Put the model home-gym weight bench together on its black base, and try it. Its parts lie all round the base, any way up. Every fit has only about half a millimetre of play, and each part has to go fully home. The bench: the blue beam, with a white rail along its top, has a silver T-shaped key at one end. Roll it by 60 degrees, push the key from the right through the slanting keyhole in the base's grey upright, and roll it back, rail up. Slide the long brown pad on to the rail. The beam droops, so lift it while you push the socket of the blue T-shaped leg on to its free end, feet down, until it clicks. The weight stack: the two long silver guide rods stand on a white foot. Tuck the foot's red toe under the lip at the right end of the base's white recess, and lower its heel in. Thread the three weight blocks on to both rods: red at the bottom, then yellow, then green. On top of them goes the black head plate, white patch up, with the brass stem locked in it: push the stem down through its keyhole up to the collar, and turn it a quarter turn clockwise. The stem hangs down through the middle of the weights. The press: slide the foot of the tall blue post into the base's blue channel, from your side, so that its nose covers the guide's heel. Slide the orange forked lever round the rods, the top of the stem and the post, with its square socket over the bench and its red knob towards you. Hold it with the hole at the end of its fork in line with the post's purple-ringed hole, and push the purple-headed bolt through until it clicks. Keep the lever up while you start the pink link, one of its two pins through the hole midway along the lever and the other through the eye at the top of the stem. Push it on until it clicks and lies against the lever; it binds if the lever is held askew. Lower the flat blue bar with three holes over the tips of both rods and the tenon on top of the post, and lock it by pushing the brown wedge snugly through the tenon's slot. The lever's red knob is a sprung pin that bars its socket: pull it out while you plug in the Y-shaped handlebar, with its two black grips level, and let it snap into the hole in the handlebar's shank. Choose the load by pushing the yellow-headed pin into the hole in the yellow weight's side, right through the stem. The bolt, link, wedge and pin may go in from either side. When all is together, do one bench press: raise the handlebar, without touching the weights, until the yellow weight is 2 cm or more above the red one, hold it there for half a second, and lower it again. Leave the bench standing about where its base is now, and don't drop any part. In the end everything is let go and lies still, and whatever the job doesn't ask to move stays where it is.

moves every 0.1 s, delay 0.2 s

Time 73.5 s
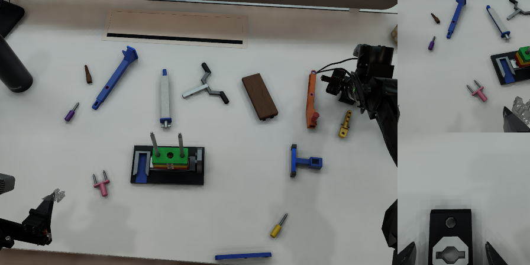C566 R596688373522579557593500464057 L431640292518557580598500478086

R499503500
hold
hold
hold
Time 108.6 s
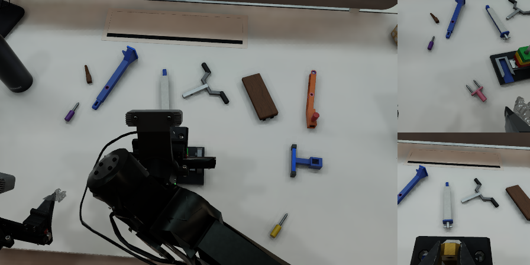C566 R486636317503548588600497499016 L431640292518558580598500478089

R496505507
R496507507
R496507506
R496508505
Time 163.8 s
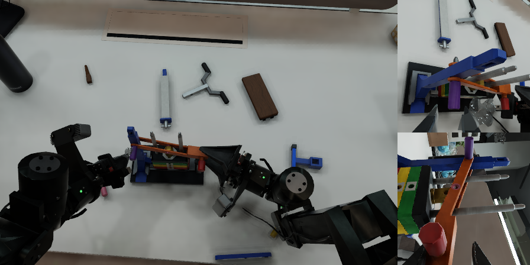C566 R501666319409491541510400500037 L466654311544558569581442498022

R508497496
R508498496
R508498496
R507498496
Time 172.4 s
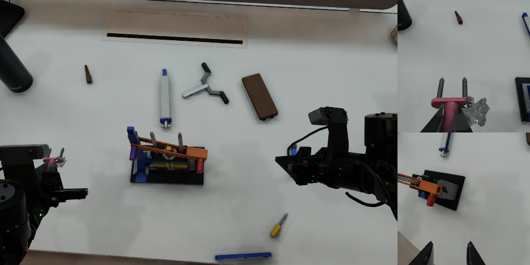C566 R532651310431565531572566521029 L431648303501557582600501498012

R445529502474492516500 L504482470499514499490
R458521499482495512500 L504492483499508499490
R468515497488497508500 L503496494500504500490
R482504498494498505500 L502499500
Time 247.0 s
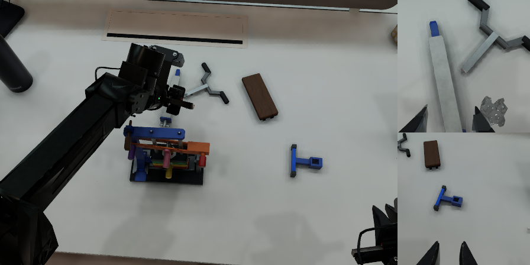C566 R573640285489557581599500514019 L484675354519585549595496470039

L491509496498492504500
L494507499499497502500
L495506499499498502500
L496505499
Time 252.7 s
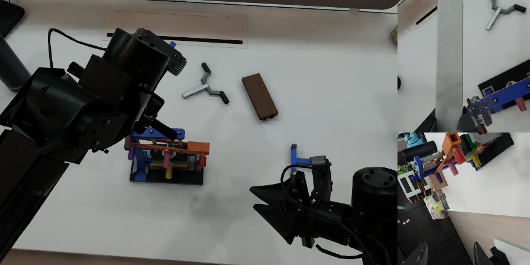C566 R519642289417544535524584451039 L473616320495577563577543453020

R498496500 L499488456508517526490
R498497499 L517509467510518527490
R499497499 L537534482509515521490
R499497500 L544545490509510515490
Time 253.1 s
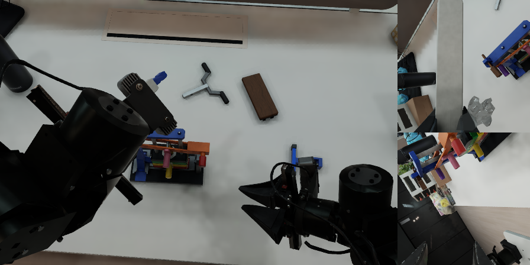C566 R518642289416543534521583448039 L471609301490568573550567444020

R499498499 L543549488509507510490
R499498499 L540550482509506508490
L533548477508504506490
L528544474507503504490
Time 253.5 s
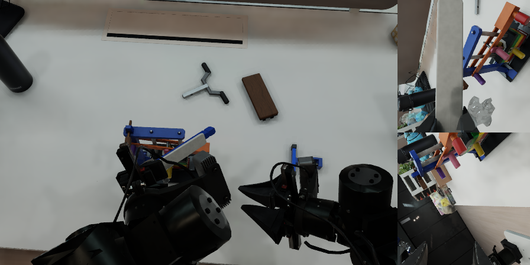C566 R518642289416543534521583448039 L487628293491560580529578445020

L519533478506502503490
L512524482505500502490
L505511492505499501490
L500505499503498501490
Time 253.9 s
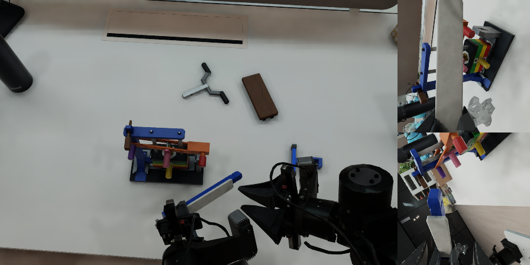C566 R517641289416542533521583448039 L495642283493555583523582447020

L499500502503498501490
L498500502
L498500502
L498501502
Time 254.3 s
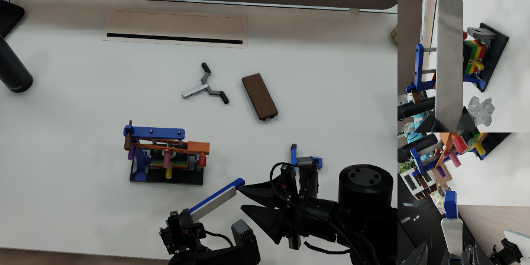C566 R517641289416542533521583448039 L496643283493554584523583448020

hold
hold
hold
hold
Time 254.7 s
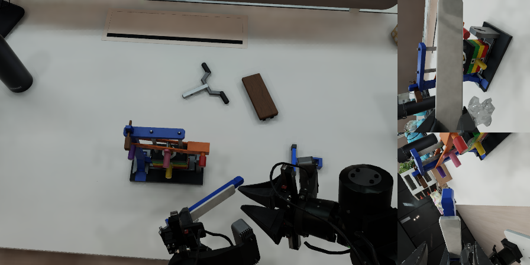C566 R517641289416542533521583448039 L495643283491553585523584450020

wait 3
R493503503
R487505505501500499500
R488506506
R490505507
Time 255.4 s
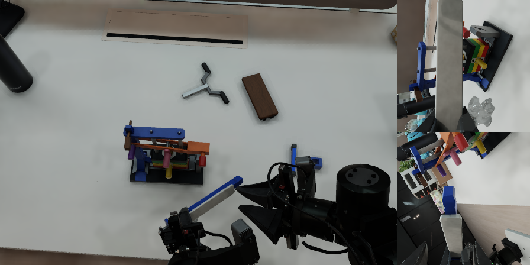C566 R515642289415542532522583449039 L495644283491553585522584450020

R492505507
R493505506
R494504505
R494504505
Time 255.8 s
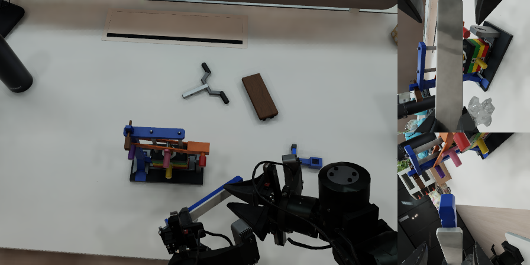C566 R511644290416542533522583449039 L495644283491553585523584450020

R494504505
R494505505
R496504504
R499503504
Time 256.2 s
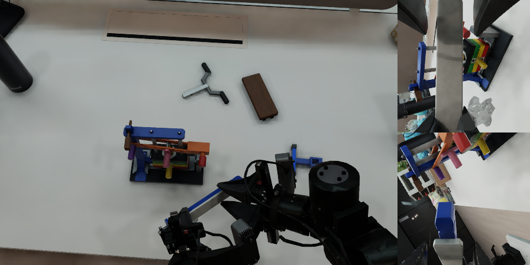C566 R509645291416542533522583449039 L495644283491553585523584450020

R501502503
R501502503
R501502503
R501501503
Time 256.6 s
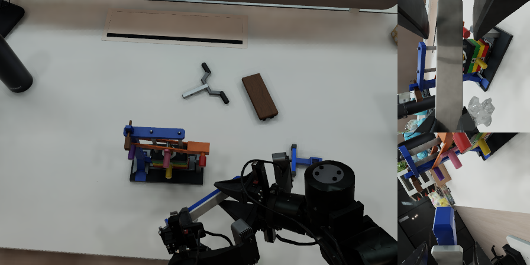C566 R508645292416542533522583449039 L495644283491553585523584450020

R501501502
hold
hold
hold
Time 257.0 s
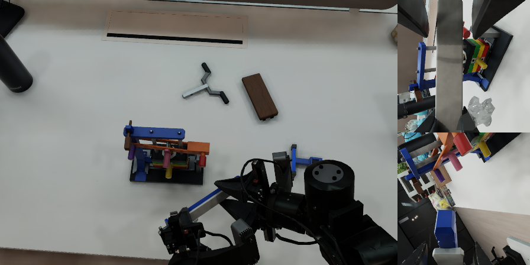C566 R508645292416543534522583449039 L495644283491553585523584450020

R500501500500500500461
R500500500500500500461
R500500500500500500476
R500500500500500500482
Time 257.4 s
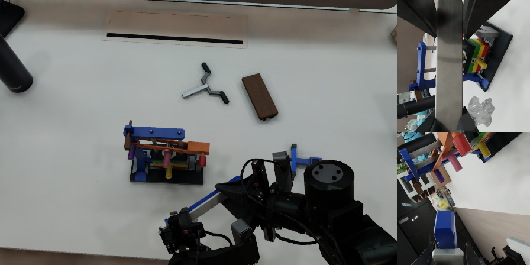C566 R508645292416543534522583449020 L495643283491553585523584450020

R500500500500500500482
R500500500500500500482
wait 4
L500500500500500500514
L500500500500500500514
L500500500500500500511
hold
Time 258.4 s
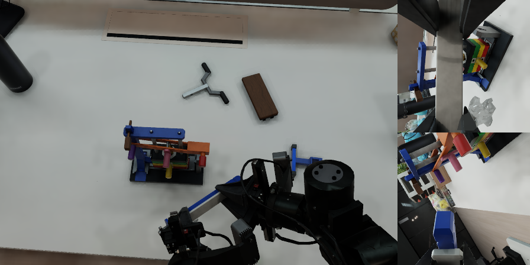C566 R508645292416543534522583449020 L495643283491552585523584451031

hold
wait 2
L502494490
L503488480
L502484475
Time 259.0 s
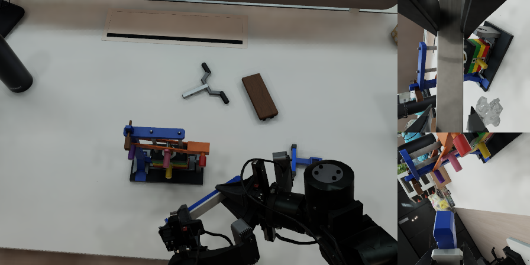C566 R508645292416543534522583449020 L495643282491553585523584450032

L500484476
L498490485
L498496494
L498499500
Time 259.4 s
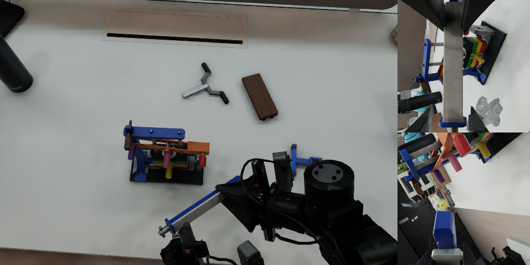C566 R508645292416543534522583449020 L497638273492553585522584450032

hold
hold
hold
hold
hold
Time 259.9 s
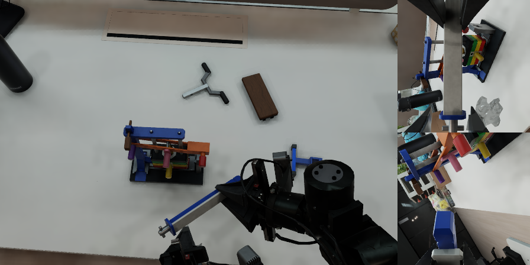C566 R508645292416543534522583449020 L496638273491553585523584450032

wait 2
R509508502501504499490 L497489496498499499500
R517516505501508498490 L494477493496497497500
R530526511502515497490 L474478506490490491500
R537530515504519496490 L456486519485485487500
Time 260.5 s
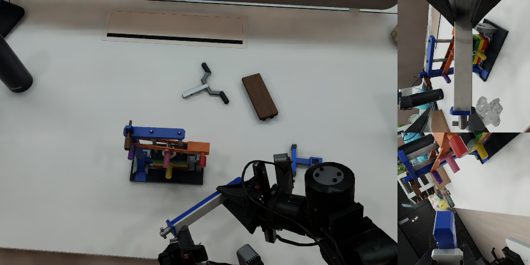C566 R511649292418544536521583448020 L495632273490553584525583450032

R543535522505524495490 L442501528483480480500
R545536527506526495490 L441513527483480475500
R539533540506527495490 L442522523485482470500
R532530549506526496490 L444522521489483466500
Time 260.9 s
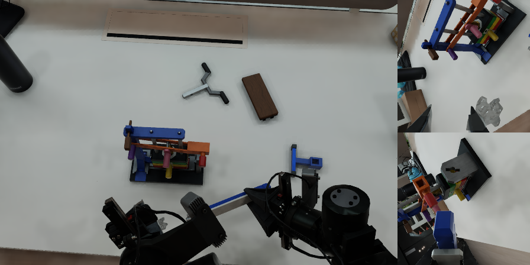C566 R526663298434547558513583446020 L474631283484571569556564447032

R521524551507523497490 L446518517497484463500
R513521549506520498490 L447516515504486461500
R500511536506515499490 L450509510513489464500
R489506523504510500490 L453503508519491467500
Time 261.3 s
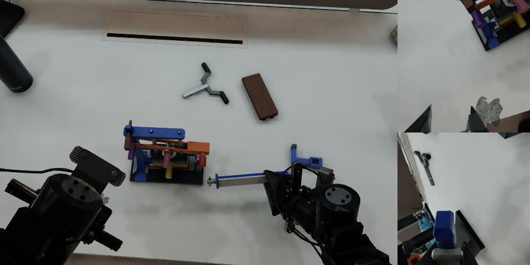C566 R535677314455548575502585447020 L448639290500580560590527465032

R490500511503505500490 L466497505521496476500
R499498506502504500490 L477495503520499484500
R503498503502503500490 L493493503513503492500
R502498502 L502494504507504497500
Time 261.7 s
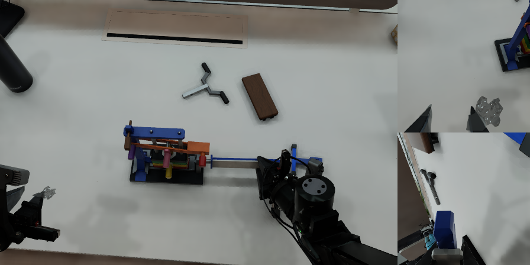C566 R532679320461546580499586449020 L431642291513562577598501482032

R502499502 L507495503503504499500
R502499501 L506497502502504500500
L505497502502503500500
L504497502502503500500
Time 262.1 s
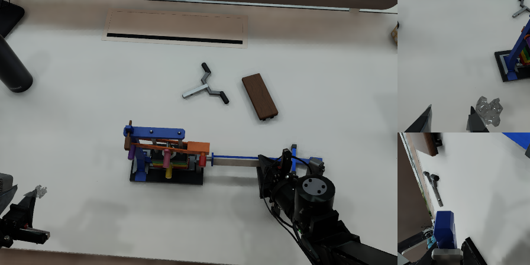C566 R533678320462545581498587450020 L430641291515559579598500481032

L503497502
L502499501
hold
hold
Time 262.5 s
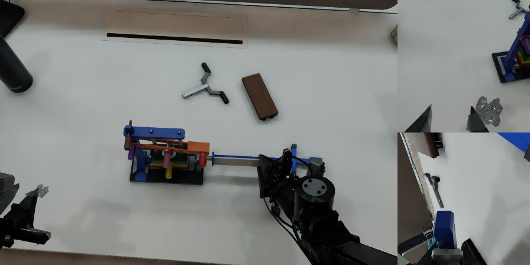C566 R533678320463545581498587450020 L431640292517558580598500479032

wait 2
R498499500
R496498499
R495499499
R496500500
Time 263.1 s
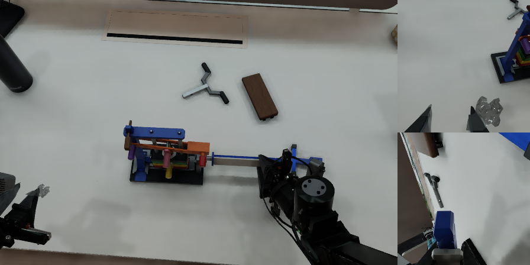C566 R532678320463545581498587450020 L431640292518558580598500478032

R498499501
hold
hold
hold
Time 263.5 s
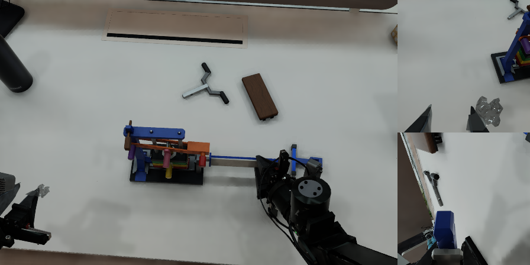C566 R531678320463545581498587451020 L431640292518558580598500478032

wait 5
R500501500
R501501501
R500501501
R500501501
R497500501
R494500500
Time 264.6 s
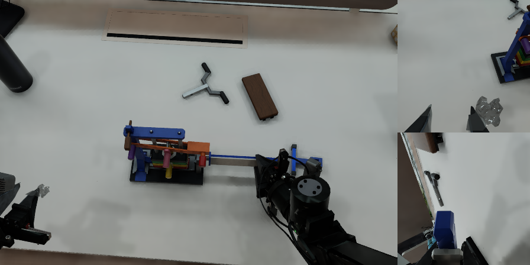C566 R531678320462545581498587451020 L431640292518558580598500478032

R494500500
R494500500
R494501500
R495501500
R495500500
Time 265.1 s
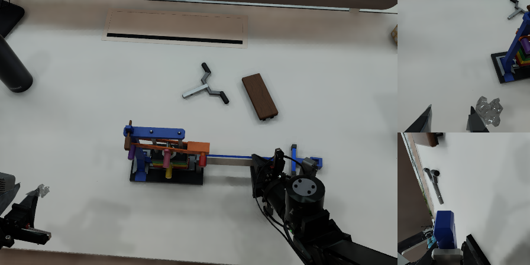C566 R528678320462545581498587451020 L431640292518558580598500478032

R494500500
R496500500
R498501500
R500500500
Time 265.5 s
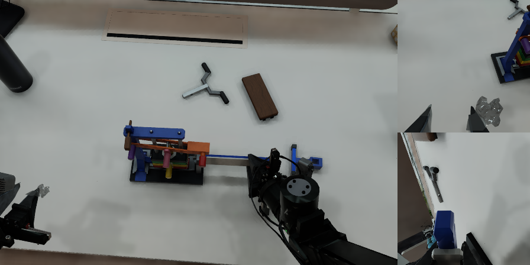C566 R527678320463545581498587451020 L431640292518558580598500478032

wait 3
R499500500490500500490
R499500500480499500490
R499502498473499500490
R499503496472500501490
R499503495471500501490
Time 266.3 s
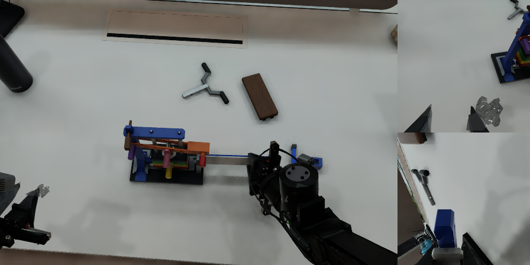C566 R527678321463561570499575434020 L431640292518558580598500478032

R499502495471500502490
R499502495470500502490
R499502495470500502490
R500501495471500502490
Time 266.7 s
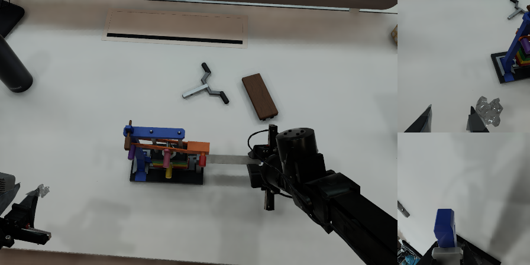C566 R527679320462581544498547412020 L431640292518558580598500478032

R500501495471501502490
R500500494472501501490
R499500494473500501490
R499499495484501501490
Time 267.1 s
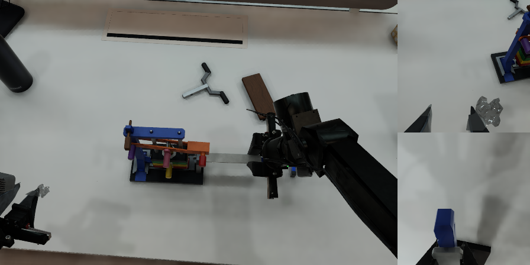C566 R527679320461591512498512401020 L431640292518558580598500478032

R499499496493501502490
R499499497
R499499497
R499499498
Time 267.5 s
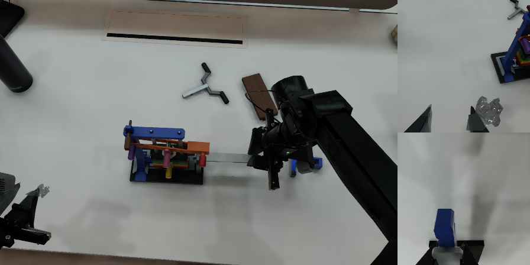C566 R527679319461592500497499400020 L431640292518558580598500478032

R499499498
R499499497
R499499498
R499499498
R499499498
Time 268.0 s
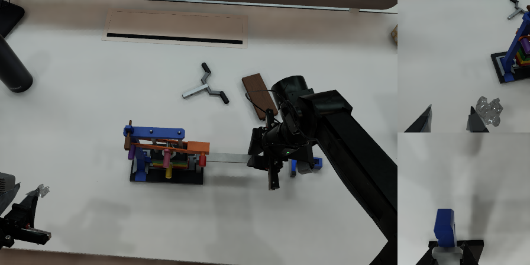C566 R527679319460592500497498400020 L431640292518558580598500478032

R499499498
R499499499
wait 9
R500500500
R500500500500500500514
R500500500500500500512
R501501500500500499509
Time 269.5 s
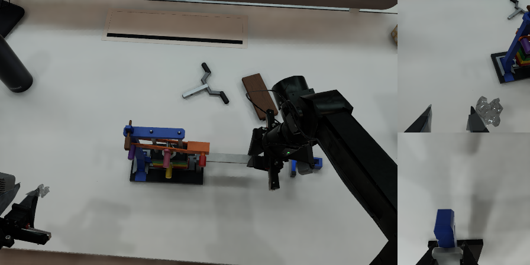C566 R527679319459591499496497400021 L431640292518558580598500478032

R506505501501501495500
R506505502501501495500
R504504501501501496500
R506495501
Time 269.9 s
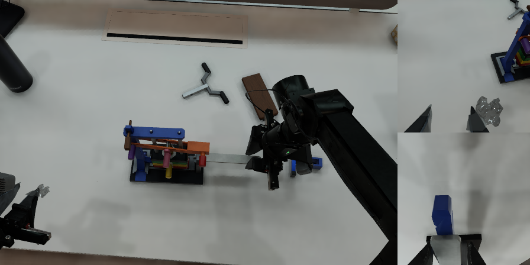C566 R526679319458591499497497400030 L431640292518558580598500478032

R508487501
R509481500
R510479500
R507487500
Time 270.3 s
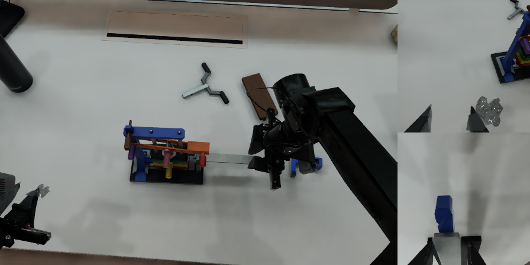C566 R528675319460592499496497400030 L431640292518558580598500478032

R504495499
hold
hold
hold
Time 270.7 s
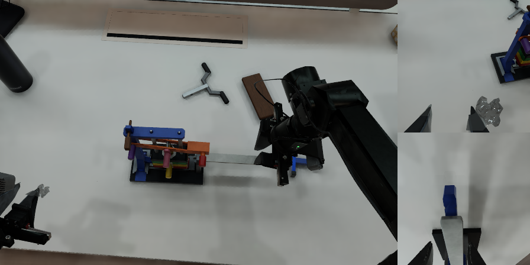C566 R530672319460592499496497400030 L431640292518558580598500478032

R504492507506493499500
R506486514511487499500
R506488525520478497540
R506498531525472494540
R505505535528468492526
R503506538529467491507
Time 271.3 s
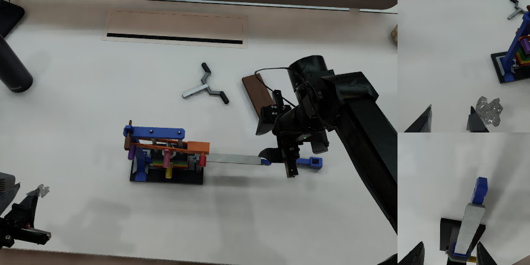C566 R532668326462592509520518404063 L431640292518558580598500478032

R503505539530467489500
R503505539530468488500
R503504539530468486500
R503505539530468484500
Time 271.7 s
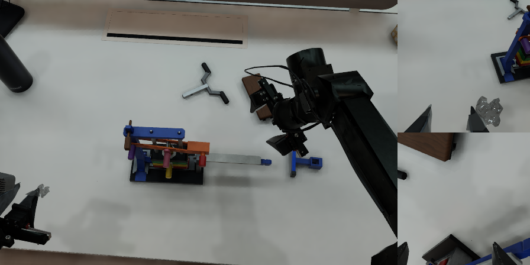C566 R533669339465590526559543432069 L431640292518558580598500478032

R503505538529469482500
R503504539529470481500
R504503539529471479500
R504502539529472477500
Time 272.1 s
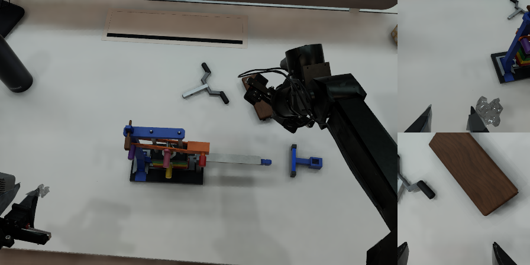C566 R534671351469585543587543476069 L431640292518558580598500478032

R504505538528473475500
R504507539528475475500
R502514532522481480500
R500518527516486485500
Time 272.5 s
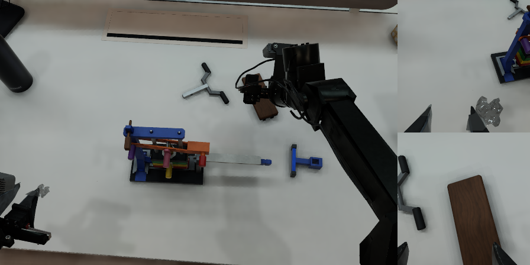C566 R536674364475576560597517520069 L431640292518558580598500478032

R500512517509493492500
R500503509505498496500
R500494507504500499500
R500494506503500500500
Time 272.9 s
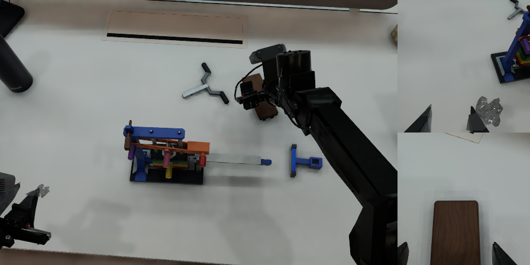C566 R536680369477573564595501533069 L431640292518558580598500478032

R499495505503500501500
R499497504
R499498503
hold
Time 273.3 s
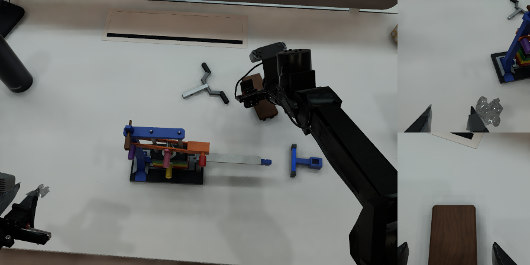C566 R536679370477571566595500533069 L431640292518558580598500478032

hold
hold
R498509505
R496515509
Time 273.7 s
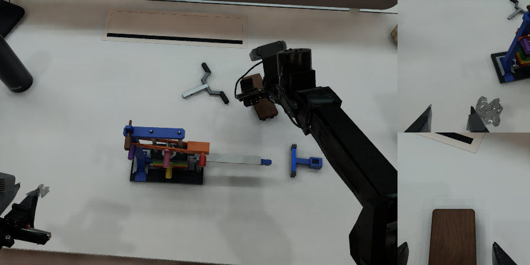C566 R536679370477571567595500533069 L431640292518558580598500478032

R496515508
R496511507
R495507508
R495508506
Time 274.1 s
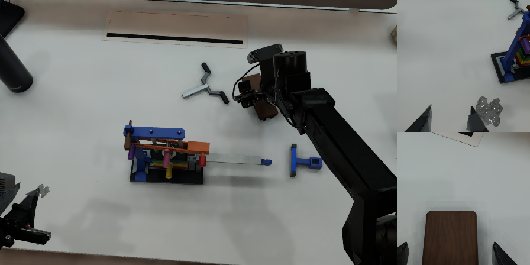C566 R535684373477571566595500533069 L431640292518558580598500478032

R496508504
R497504504
R497502505
R497503505
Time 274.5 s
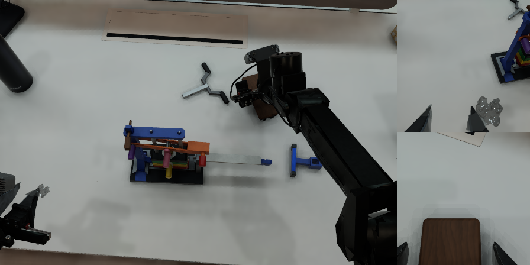C566 R534687375477571567594500533069 L431640292518558580598500478032

R497506504
R498506503
R498504501
R498501500
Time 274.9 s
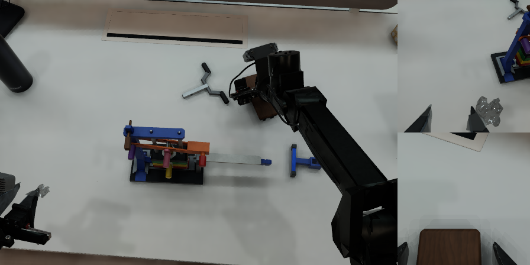C566 R534689377477570567594500533069 L431640292518558580598500478032

hold
hold
hold
hold
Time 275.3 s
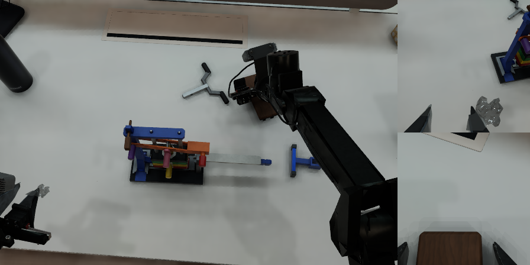C566 R534688377477570567594500533069 L431640292518558580598500478032

hold
hold
R500501500500500500460
R501500500500500500460
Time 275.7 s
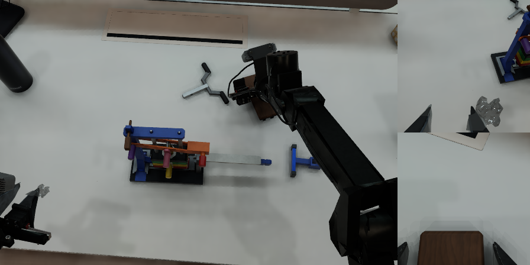C566 R533689377477571567595500533069 L431640292518558580598500478032

R500500500500500500460
R500500500500500500460
R500500500500500500460
R500500500500500500460
